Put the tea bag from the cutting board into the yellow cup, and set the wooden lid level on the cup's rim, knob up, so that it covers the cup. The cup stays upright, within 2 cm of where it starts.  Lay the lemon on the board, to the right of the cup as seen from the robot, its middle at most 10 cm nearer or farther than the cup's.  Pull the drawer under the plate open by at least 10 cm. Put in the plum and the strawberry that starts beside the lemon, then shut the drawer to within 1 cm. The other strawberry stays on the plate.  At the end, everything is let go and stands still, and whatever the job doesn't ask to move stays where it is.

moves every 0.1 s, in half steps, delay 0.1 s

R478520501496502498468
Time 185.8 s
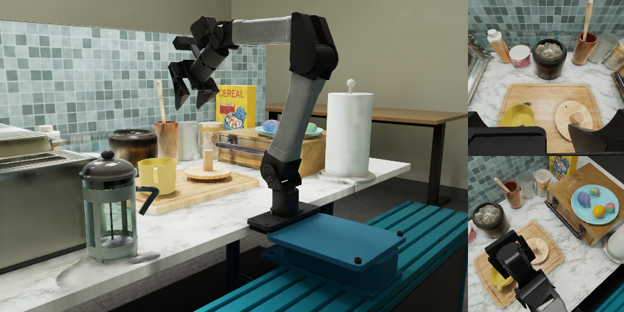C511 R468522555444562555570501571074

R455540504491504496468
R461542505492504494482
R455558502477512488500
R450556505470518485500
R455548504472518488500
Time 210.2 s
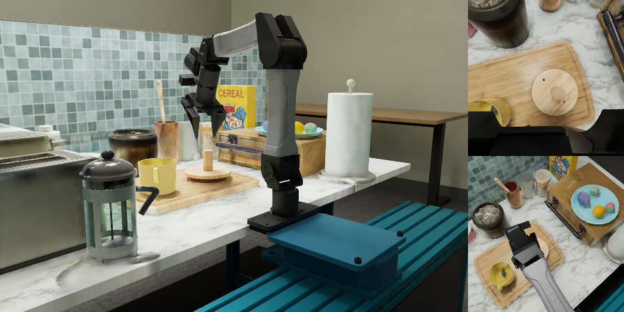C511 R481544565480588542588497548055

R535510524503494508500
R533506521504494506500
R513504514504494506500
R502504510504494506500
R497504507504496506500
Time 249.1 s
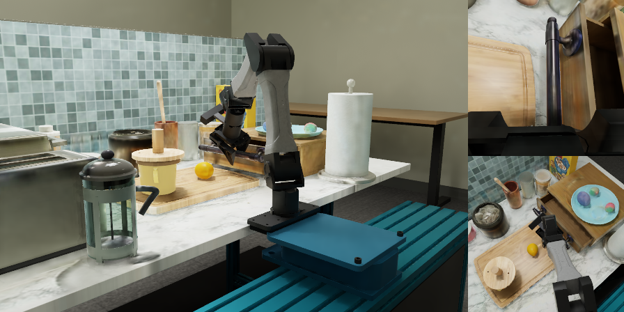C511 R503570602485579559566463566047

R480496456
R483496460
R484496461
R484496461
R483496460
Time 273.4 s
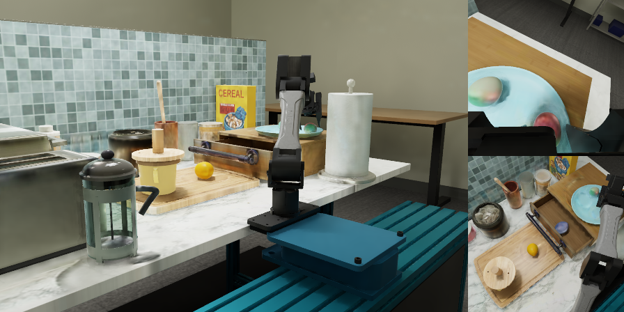C511 R573547641538568563592480466062

R507520503497498501493
R506518501497500501493
R502512501498500499493
R500506500500500500493
R500502500500500500493
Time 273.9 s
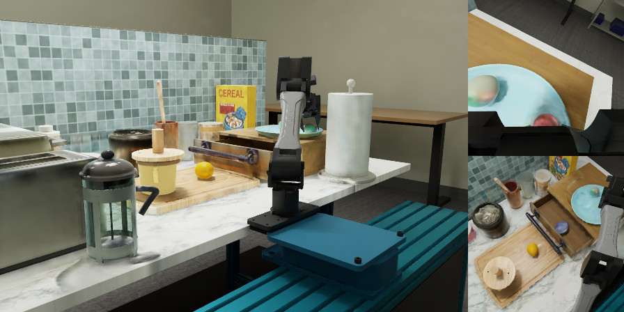C511 R574549642538568563592480467046

R499504497498500499493
R497504497498500499495
R497504497498500499495
R499506497498500499507
R497506497
R497504497
R500504496
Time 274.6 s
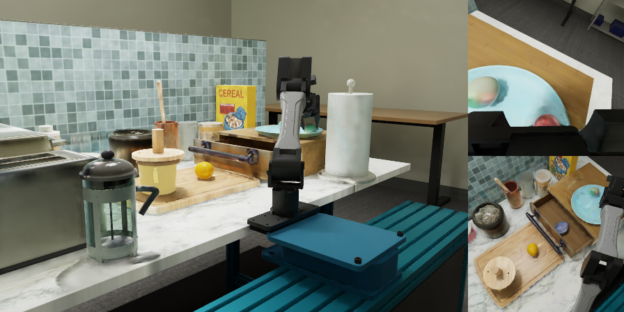C511 R574549642538568563592480467043

R500504496
R501504494
R501504494
R501504494
R501504494
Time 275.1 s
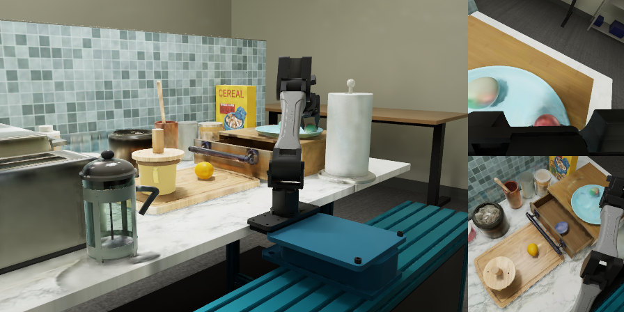C511 R574549642538568563592480467043

R501504494
R500504496
R500504496
R502502496
R501486498
R501470503
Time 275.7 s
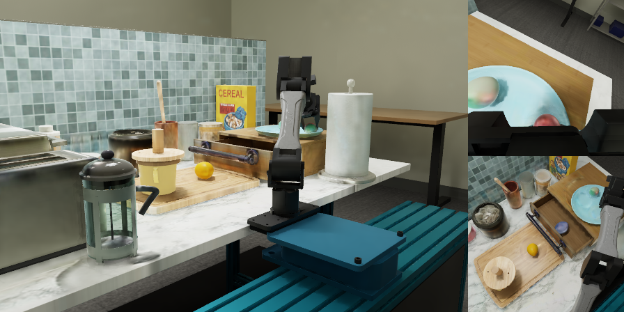C511 R574549641538568562592479467043

R493440491
R489412491512500498500
R491416496516500498500
R494414504519500497500
R495420511520500498500
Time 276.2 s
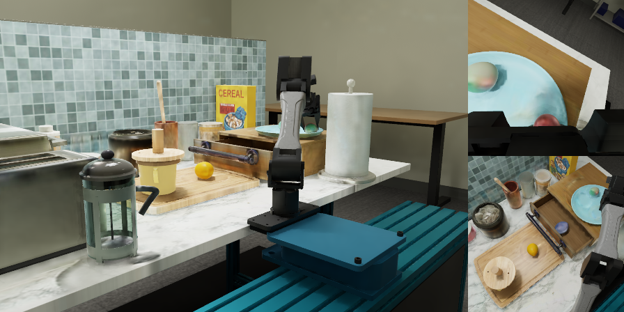C511 R573547636537574556592478468044

R497428512520500498500
R496428514520500498500
R496430514520500498500
R496434514519500497500
R496450514515500500500
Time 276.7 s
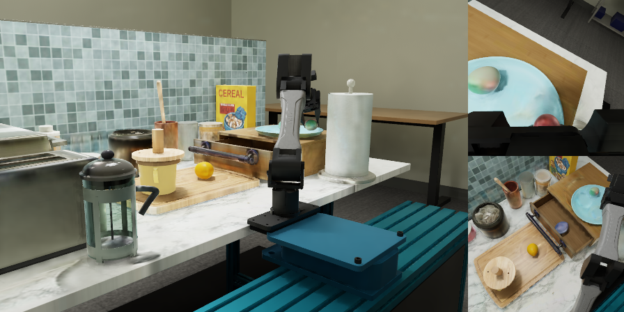C511 R573542636538571559592478467044

R495470511509500500500
R496488509
R496498505
R498504504
R500508500
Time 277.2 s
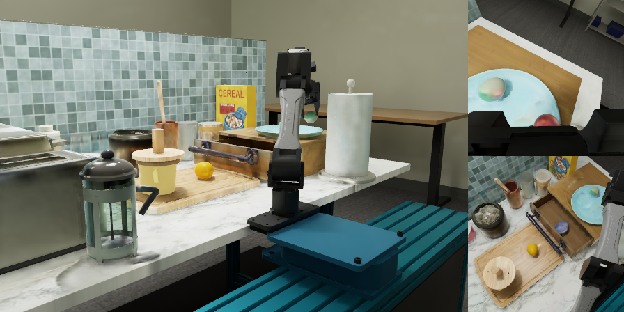C511 R573537637538568563592479466044

R500510500
R501512498
R501512498
R501512498
R500512500
R500512500
R500510500
R502510501
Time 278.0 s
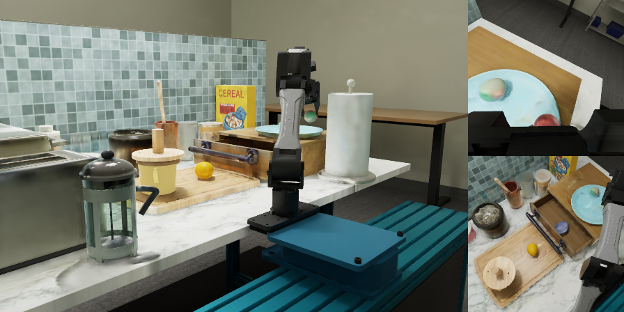C511 R573537637538568563592479466044

R502510501
R480520481496504500500
R459528463494506499500
R457526458492506499500
R450496450497508497500
R452470444502512494500
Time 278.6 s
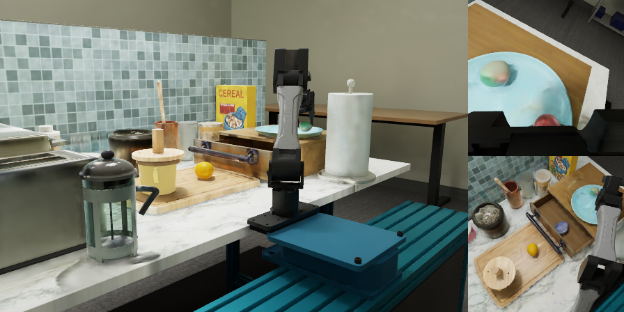C511 R567546633538573557592478467044

R449462432502516494500
R462462451505514493500
R461470448502514494500
R459478439498516495500
R451480427495518496500
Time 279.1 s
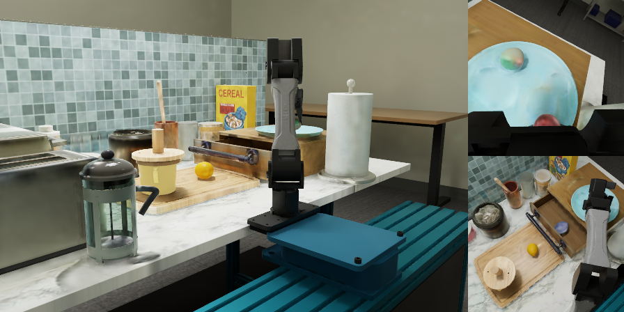C511 R555543623543573553589475463044

R461476444500514496500
R460478446502514496500
R462484438500516496500
R456490431498516495500
R456508440500516496500
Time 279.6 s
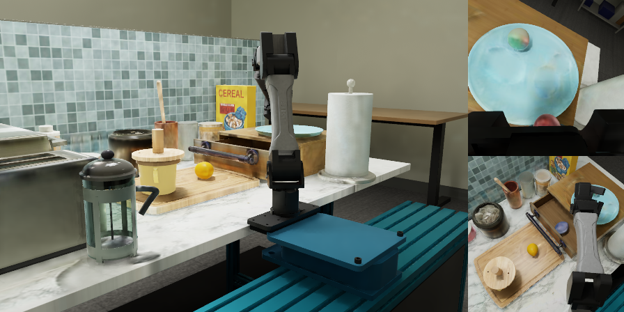C511 R544542613548575547586471459044

R463526445500516496500
R482552455497518497500
R495568467495518496500
R501570478498518495500
R502580486496516494500
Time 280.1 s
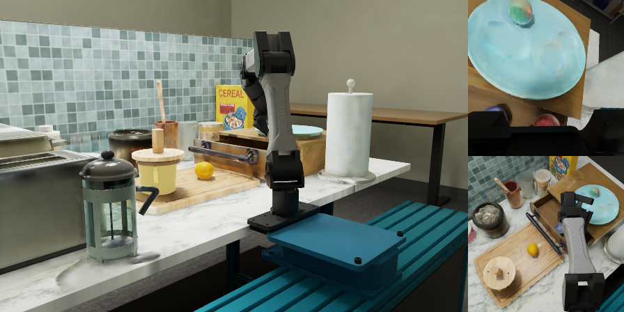C511 R538551606552575541582469452044

R503590488492514494500
R504594486489512495500
R506582487489510495500
R506566487493506497500
R505554489495504496500
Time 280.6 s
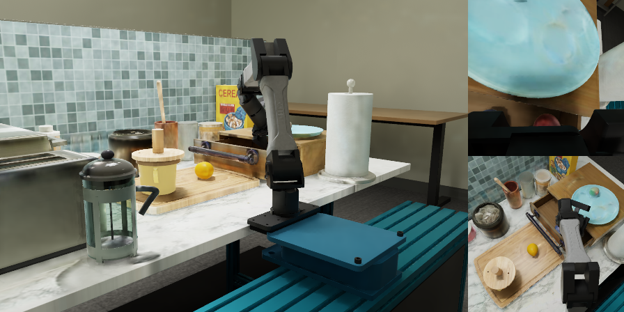C511 R538564607555575536579467448044

R504550486494502498500
R504548486493502497500
R505546485493502497500
R505544485493502497500
R505544485493502497500
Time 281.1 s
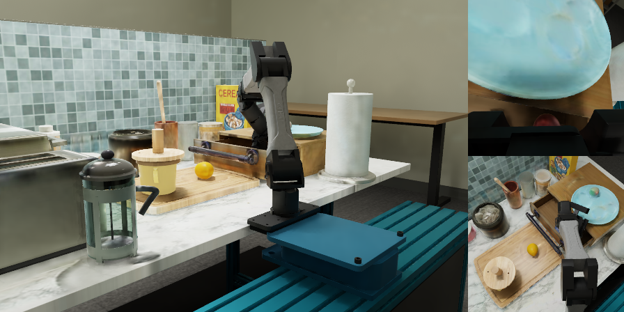C511 R538569607556575536578467447044

R505542485493500497500
R505538483493500497500
R505534483493500497500
R505530485493500497515
R505528485493500497515
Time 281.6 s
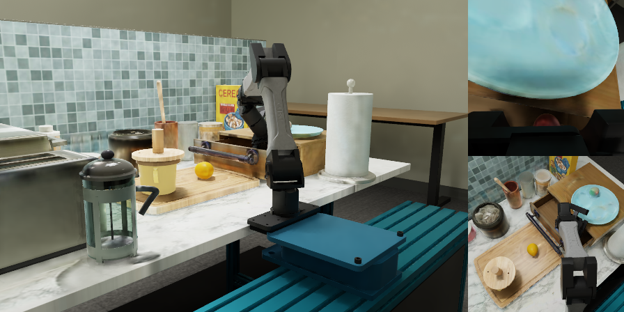C511 R538571607556575536578468447049

R505528483493500497509
R505526483493500497500
R505526483493500497500
R504520486493500497500
R503512493
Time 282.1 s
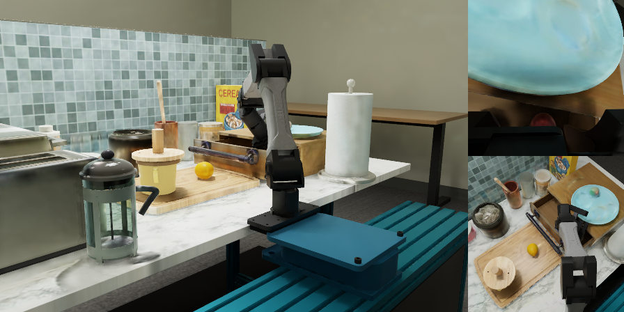C511 R538574605556575534578466448059

R502504496
hold
hold
hold
R499468506502500501500
R500436515501502503500
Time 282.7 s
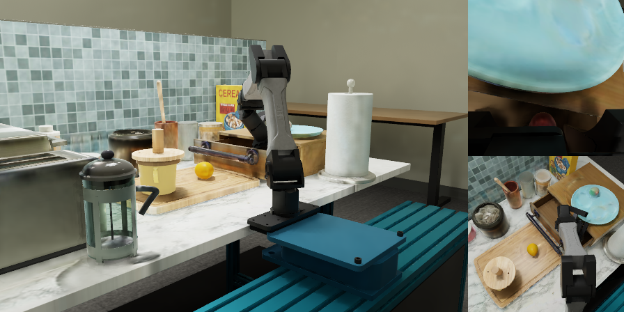C511 R538574604557576532577464448059

R496398514508506508500
R490370524522508514500
R467378501525512517500
R442378484528512521500
R419392487532512522500
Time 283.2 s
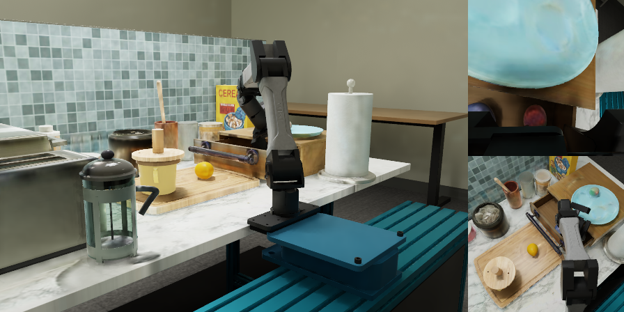C511 R537561599557578526576462447059

R406408490533512525500
R406424490531514524500
R434440496525512522500
R433448495525514522500
R427452488525514522500
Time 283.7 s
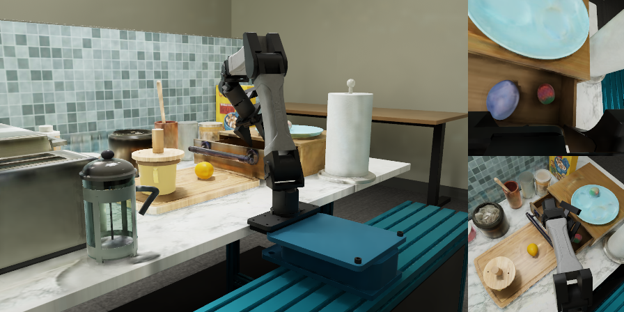C511 R522555595553579530576471442059

R412454482526514524500
R422456488525510524500
R427472484520510524500
R433488480518514523500
R429500472516516522500
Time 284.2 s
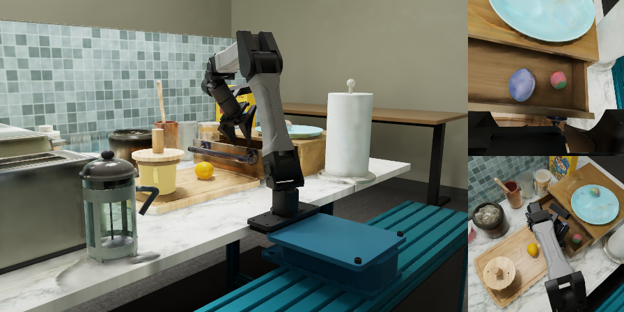C511 R508554591549580535575482436059

R440496476514512519500
R444506483515512522500
R453514488515514522500
R456520485514512519500
R458512486512510518500
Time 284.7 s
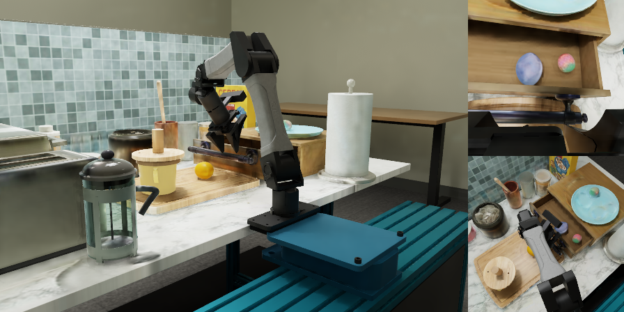C511 R498561587546581536572489432059

R472508494510508517500
R486506503509508515500
R494504504506506511500
R497502503504504511500
R496500505504504511500
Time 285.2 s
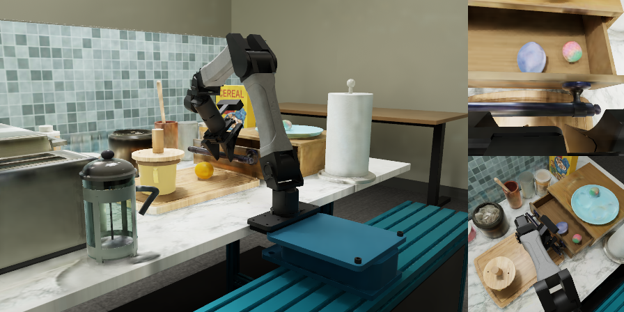C511 R495566586544581538571494430059

R497502503504504511500
R497502503502504510500
R498504504502504510500
R496500505502504510500
R497496503502504510500
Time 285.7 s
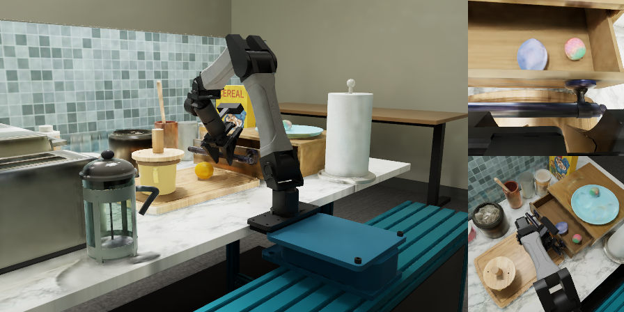C511 R495569587543581539571496430059

R499494502501504507500
R499492502501504507500
R498492504501504507500
R498492504501504507500
R498492504501502507500
R498490504502502505500
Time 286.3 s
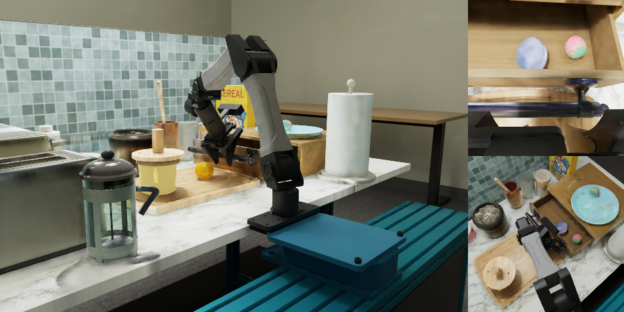C511 R495569587542582538570496429059

R498490504
R497490503
R498490504
R498490504
R498490504
R499492502
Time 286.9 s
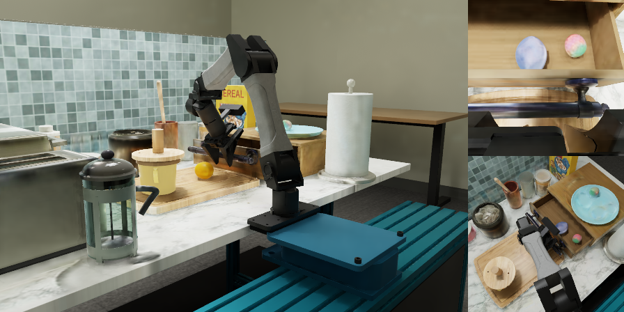C511 R494569587542583538570497429059

R499494502
hold
hold
hold
R520500519
R538500538
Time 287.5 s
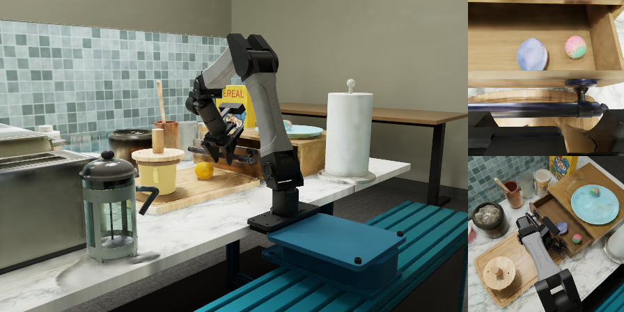C511 R494568587541582539570499428059

R558500553
R565502561497496497500
R568500564499496493500
R574502571498496490500
R574506571498496488500
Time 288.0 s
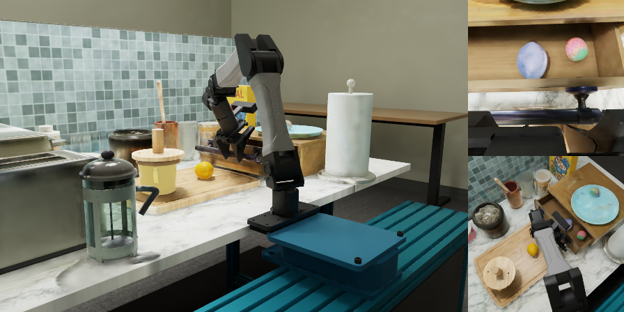C511 R504567597537584539569503428059

R568510569498498488500
R551510553498498488500
R544510545498498490500
R539510541498496490500
R539512541498498490500
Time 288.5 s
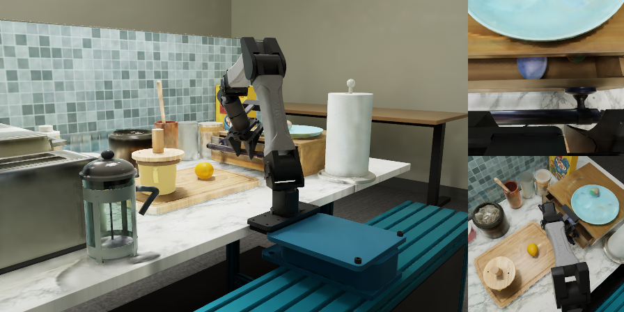C511 R513567605538584539570502428059

R537512540500498491500
R534512537499498493500
R530512532499498493500
R528512532499498493500
R527514529498498490500
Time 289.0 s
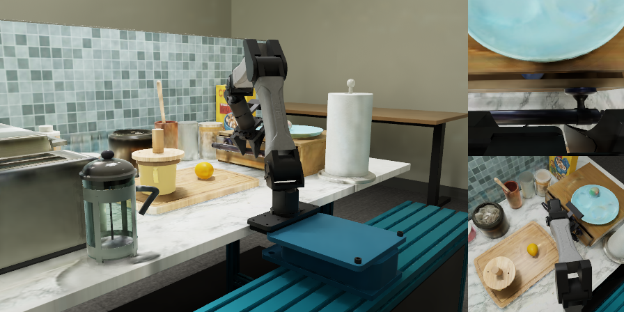C511 R517567609538584539570502428059

R527514529498498490500
R525514528499498493500
R520514524499498493500
R515514520497498492500
R514514517497498492500
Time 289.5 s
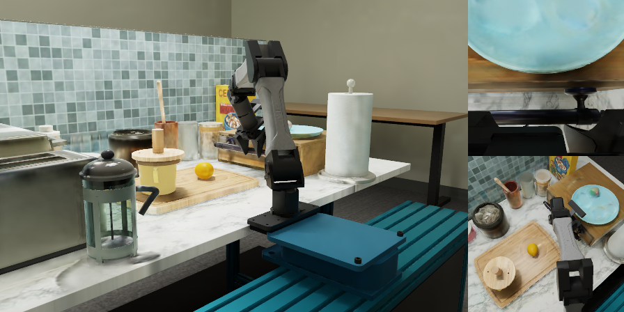C511 R519567611538584539570502428059

R513514516497498492500
R513514516497500492500
R512514514497500492500
R510512511499500493500
R507512505
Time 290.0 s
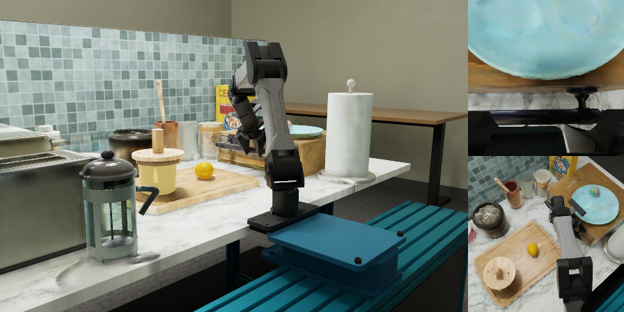C511 R520567613539583539570500428059

R506512502
R504512502
R506510502
R506510502
R506510502
R506510502
R506510502
R504512502
R506510502
R506510502
R489484495499500497516
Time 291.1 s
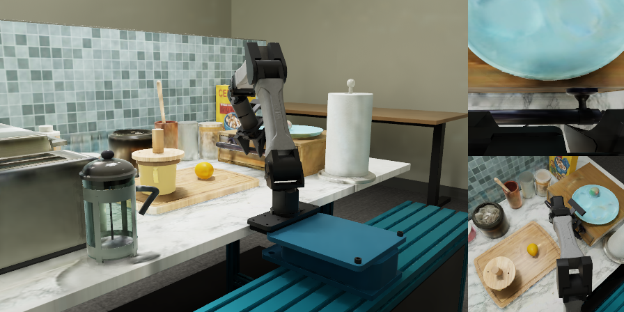C511 R520567613540583539570499429059

R472456490499500497516
R468416469501502498507
R462384457
R462406466507502505500
R470422485514502508500
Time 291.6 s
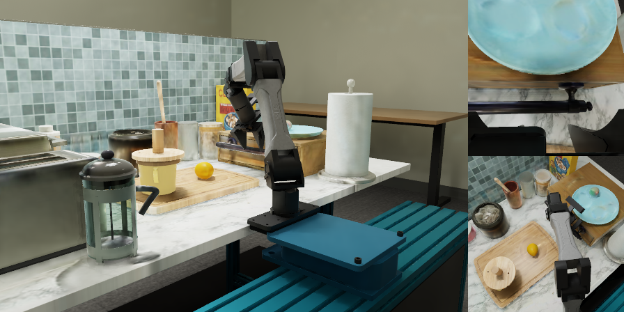C511 R518560609544584534570492429074

R481442494514502508500
R486460487508502506500
R486464487506502507500
R486464487506502507500
R484466491508500506500
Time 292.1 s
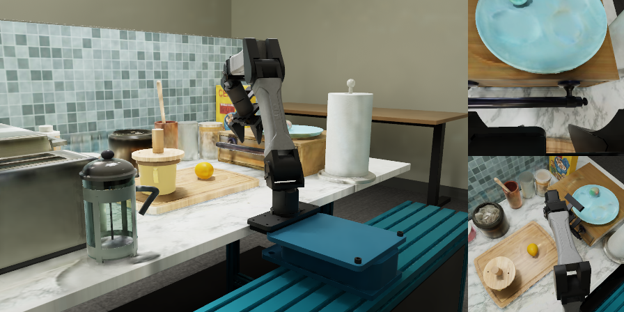C511 R517555608543583535570494428074

R485472495508500506500
R489488495
R495506496
R500516496
R500516496
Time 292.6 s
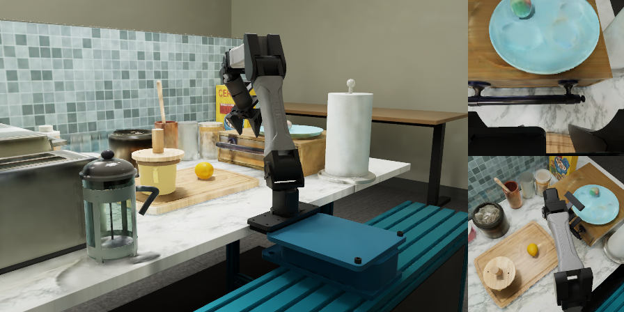C511 R515549608542582540569500428074

R500516496
R502514496
R502514496
R502514496
R503514497
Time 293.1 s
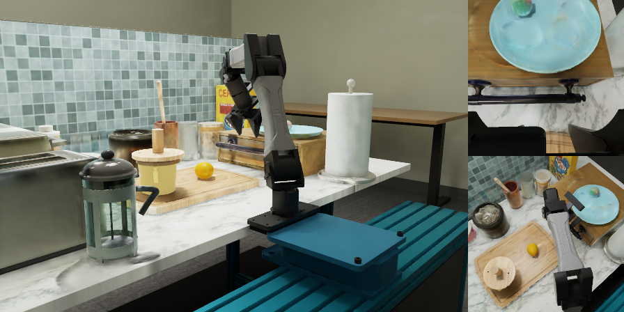C511 R515549608541582540570500428074

R503510499
R502508501
R502506501
R502506501
R502506501
R500506500
R500506500
R500506500
R500506500
R500504500
hold
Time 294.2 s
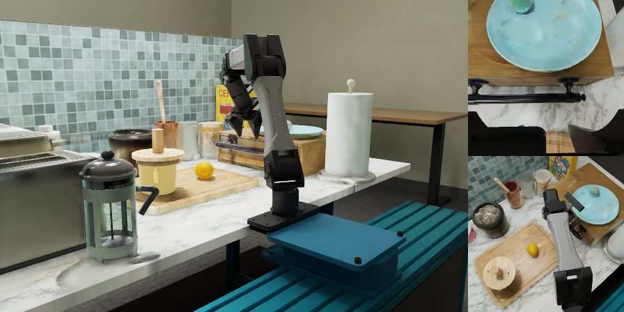C511 R515551607541583539570499428074

hold
hold
hold
hold
hold
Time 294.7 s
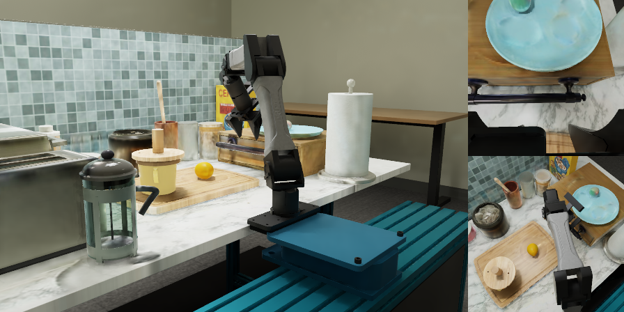C511 R515551607541583539570499428074

hold
hold
hold
hold
hold
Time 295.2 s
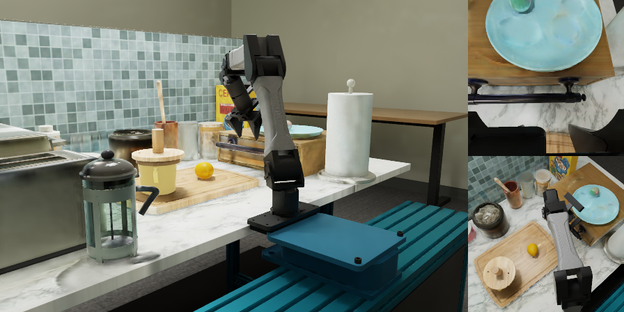C511 R515551607541583539570499428074

hold
hold
hold
hold
hold
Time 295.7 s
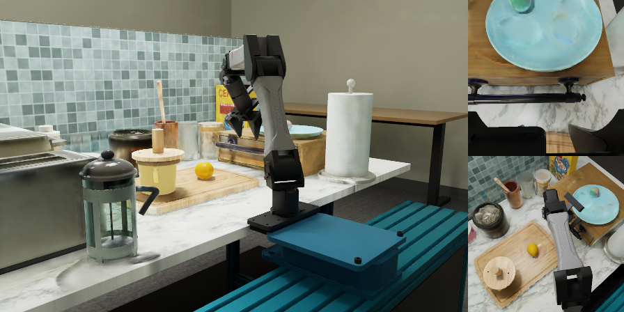C511 R515551607541583539570499428074

done
